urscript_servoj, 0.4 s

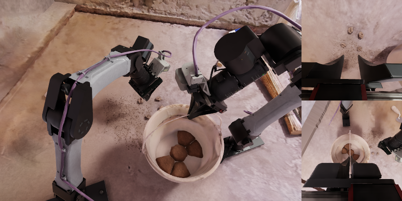R joints 85 60 86 -68 1 -1, 23 -72 321, 7 74 -67, 100 -7 3, 2. L joints -48 114 97 -50 11 24, 287 -29 110, 12 -40 -91, -96 -28 0, 48. Camera -210 120 771, 56 -20 -81, -34 -94 0
servoj([1.4859, 1.0417, 1.4929, -1.1868, 0.0110, -0.0258]) # right
rq_move(248) # right
servoj([-0.8315, 1.9974, 1.6884, -0.8705, 0.1845, 0.4192]) # left
rq_move(114) # left

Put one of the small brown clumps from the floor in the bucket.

rq_move(255) # right
servoj([-0.9072, 1.9928, 1.5074, -0.7398, 0.1409, 0.3513]) # left
